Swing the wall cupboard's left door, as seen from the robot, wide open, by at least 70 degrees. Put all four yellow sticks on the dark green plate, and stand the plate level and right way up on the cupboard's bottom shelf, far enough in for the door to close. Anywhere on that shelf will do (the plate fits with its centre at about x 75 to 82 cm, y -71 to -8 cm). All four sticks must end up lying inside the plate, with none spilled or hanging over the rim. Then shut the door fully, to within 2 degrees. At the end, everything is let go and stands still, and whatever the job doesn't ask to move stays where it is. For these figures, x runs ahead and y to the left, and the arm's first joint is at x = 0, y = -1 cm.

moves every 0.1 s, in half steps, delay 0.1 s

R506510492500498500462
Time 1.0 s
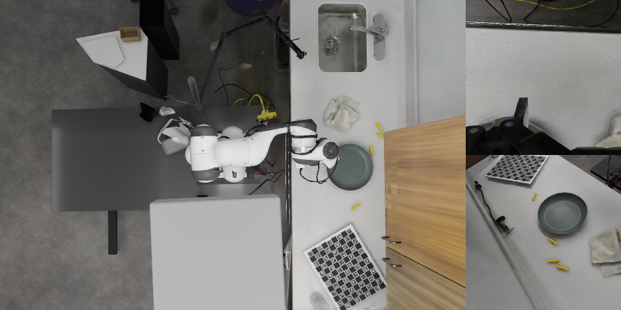C589 R595938265497600505495495600088e479852259

R515520485500496500462
R535548464500492500466
R555574443498488499476
R578600417498482499486
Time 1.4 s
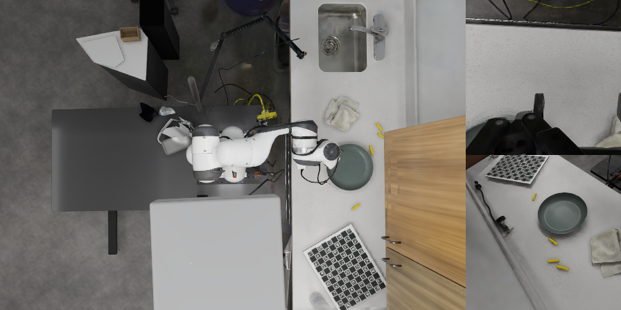C589 R598941264498600506493494600059e482851258

R591618399497480501500
R604624388497476501500
R612622381495476502500
R624610375495474502500
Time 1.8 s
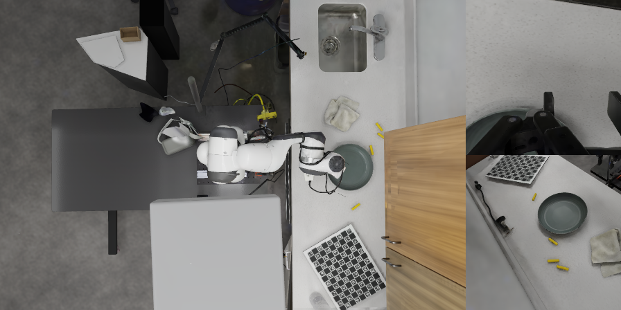C589 R611960249499600506483494598050e501848257

R630602372495472502500
R638588367495470502500
R645578366496470500500
R651562362497470501500
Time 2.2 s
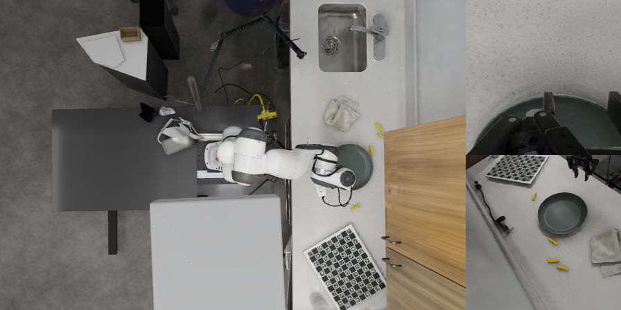C589 R625972233499600503471497596050e523849255

R655548360498470499500
R657534359498468499500
R656524358497466501500
R646520369499468502500
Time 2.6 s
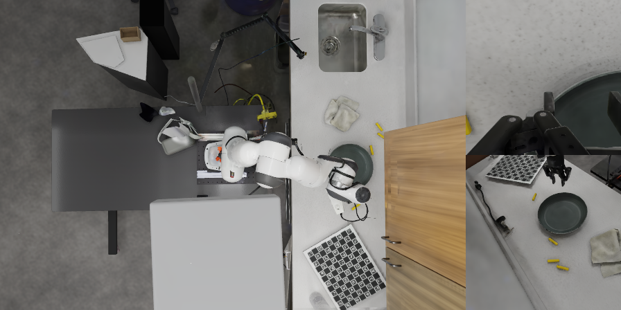C589 R645979213500600500457500590050e545858251

R638520378501470503500
R616542403503476504500
R596562424504480502500
R572576450504486502500
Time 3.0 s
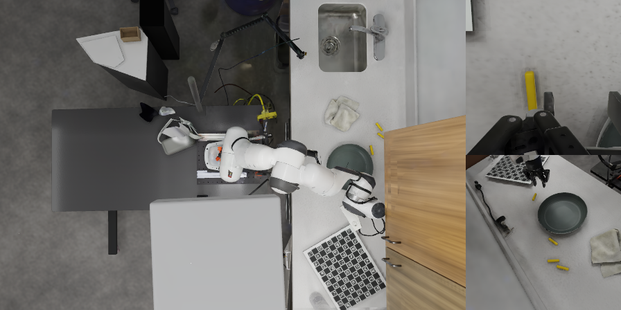C589 R663983194500600498445502583050e562871244

R552580469504492502500
R536562483504496502500
R531542489
R524520492
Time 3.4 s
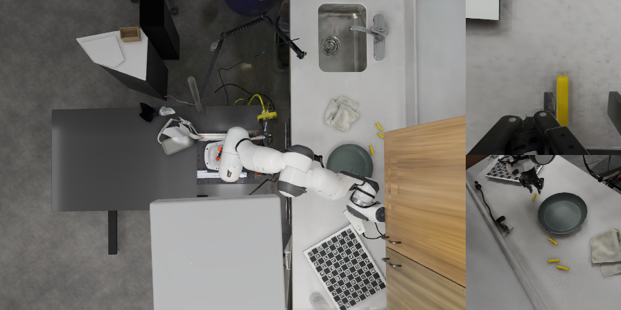C589 R667994191498600498443501582050e569880241

R522508493505498496500
R516500495505498496500
R514498496505498496500
R513498498
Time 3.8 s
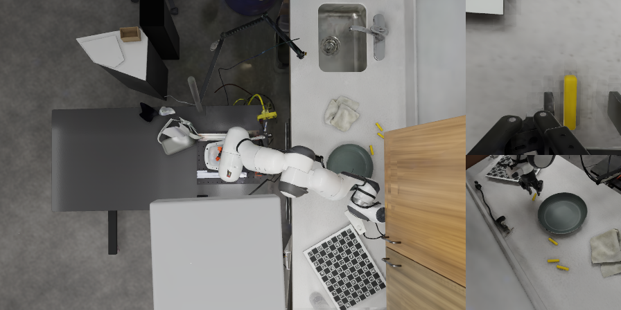C589 R668996190498600498443500582050e571882240

R512498499
R512498499
R510500498
R506500497
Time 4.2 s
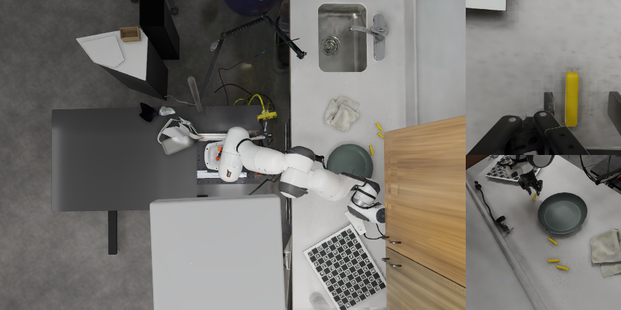C589 R669995190499600499442500582050e571882240

R504502497
hold
hold
hold
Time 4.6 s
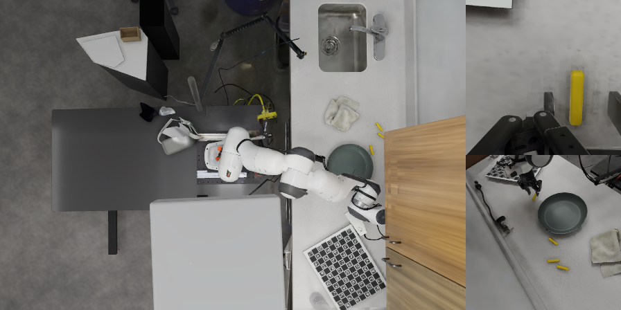C589 R670995190500600500442500581050e571883239

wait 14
R497508501
R500518500499498502500
R500522500499498502460
R501524498499498502460
R503520499500498500460
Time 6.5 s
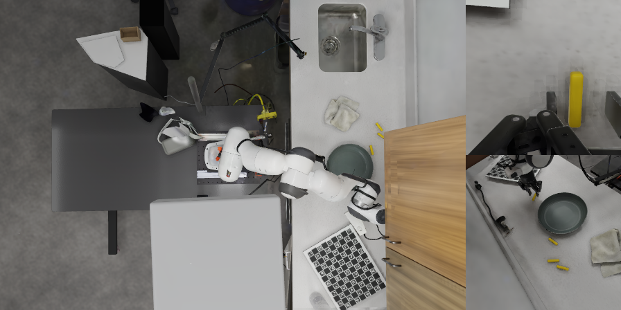C589 R669997190499600500442499581041e571883239

R505514498498498499465
R506508497498498499475
R508506497499498497485
R508506497499498497494
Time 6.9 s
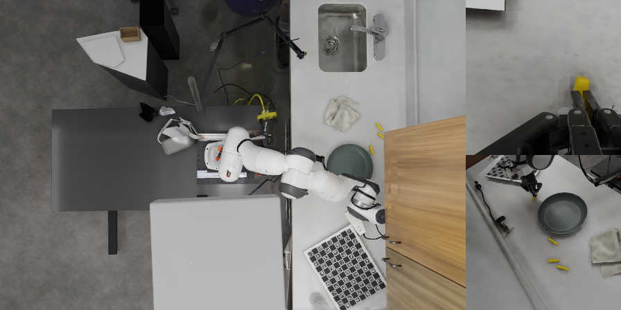C589 R669997190499600500442499581003e572884239

R500512500
R503492499
R503472499
R502434513
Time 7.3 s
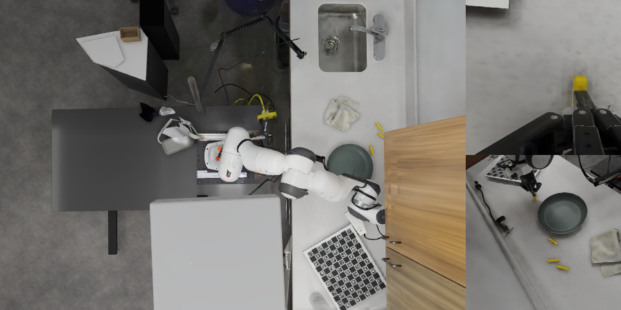C589 R670997190499600500442499581000e571884239

R499398524500500500500
R495390565500506500500
R490398601497512501500
R485434641497518501500
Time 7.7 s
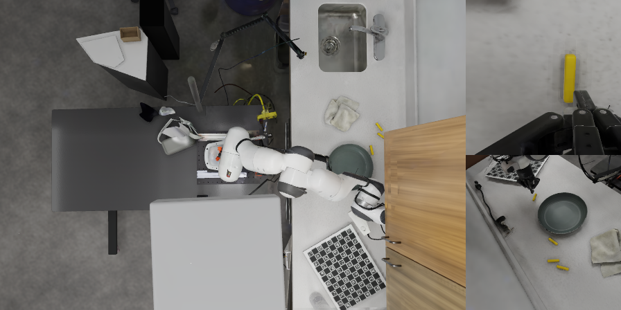C589 R672985194500600501442499582000e569880241

R475468668496522503500
R467506670495524504500
R468530660495524502500
R471558620494520499500
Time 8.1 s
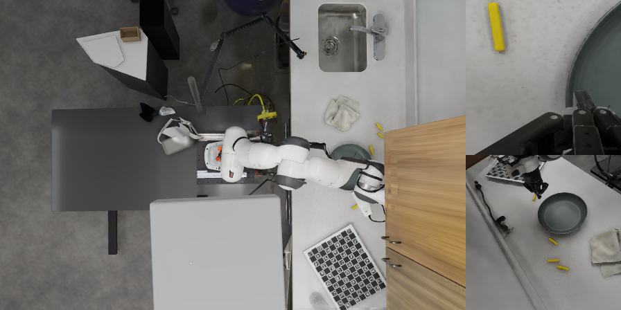C589 R672980218499600503450497586000e565873250

R475576586494516499500
R478576547494512499500
R483572523495508497500
R492556507493506496500
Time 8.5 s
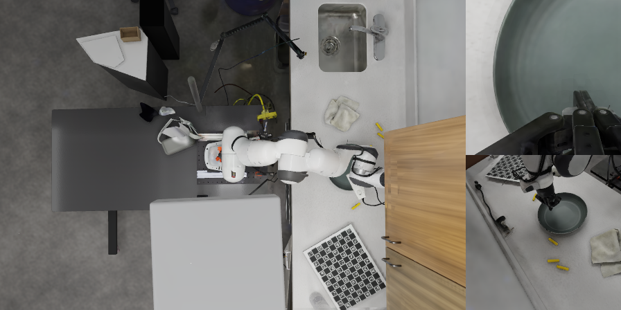C589 R669990234498600502456497590000e565872255

R496542503493504496500
R501530503496504495500
R503522504496502495500
R503518504496502495500
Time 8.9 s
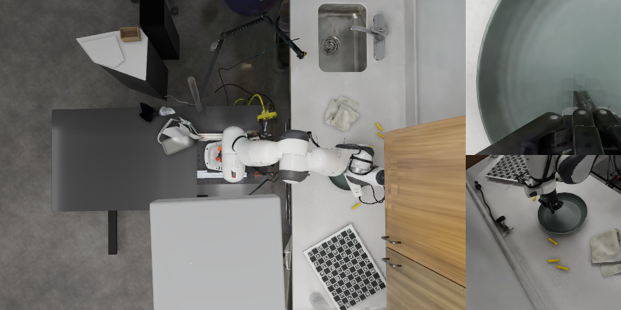C589 R668996234498600502456497590000e567873256

R502516501496502495500
R502512501495502497500
R500510500
R502508501
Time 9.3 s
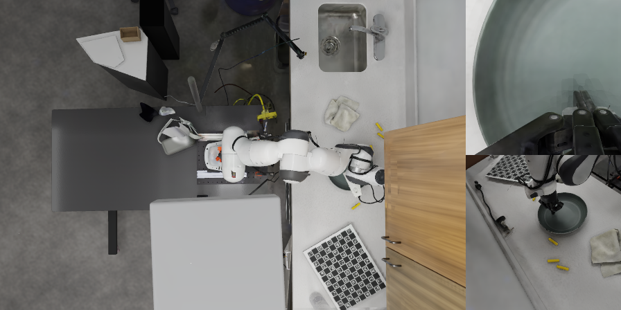C589 R668997235498600502456498590000e567874256

R502508501
R502508501495502497500
R500508500
R498506499
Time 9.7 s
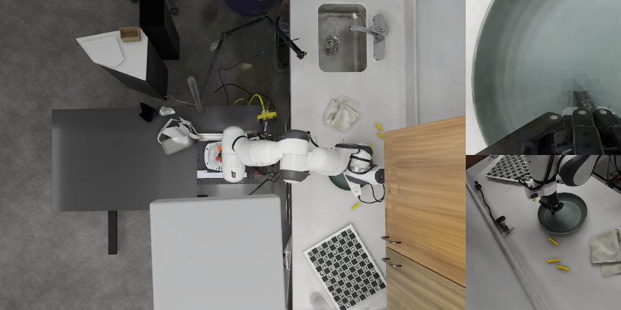C589 R669997235499600500457499590000e567874256

hold
hold
hold
hold
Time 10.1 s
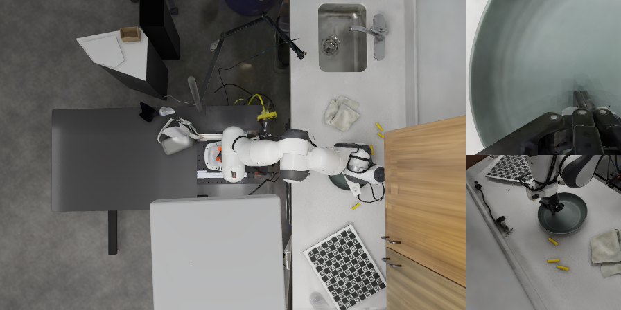C589 R668998235499600499457500590000e567874256

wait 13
R501480498
R499464497
R500428482
R497396467502496501500
R497396424503490504500
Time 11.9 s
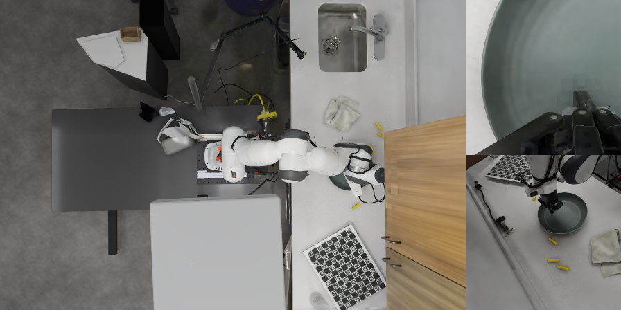C589 R669993233500600499457501590000e565872256

R500408387503484504500
R503444352503478504500
R508478335503474504500
R511514345503474504540
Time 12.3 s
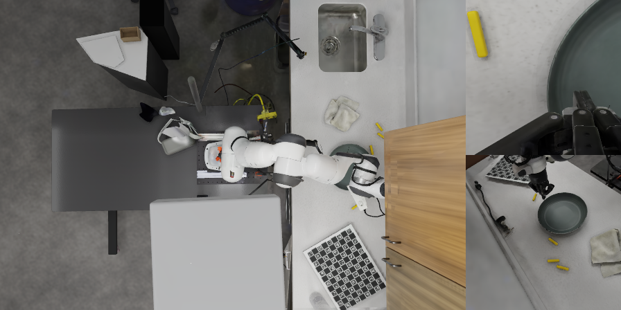C589 R668978216501600499452501588000e561869251

R520540364503476504540
R526576403503480504540
R529600436503484504536
R530604468504488502527
